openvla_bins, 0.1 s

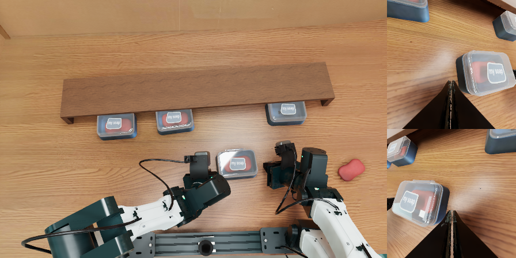R 229 115 885, -42 -21 88, 91 -12 40, 0. L 47 135 875, 28 -31 91, 94 -9 -32, 0. Camera 903, -1 -35 -94

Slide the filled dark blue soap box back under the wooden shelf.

128 128 128 128 128 128 0 129 128 128 128 128 128 0
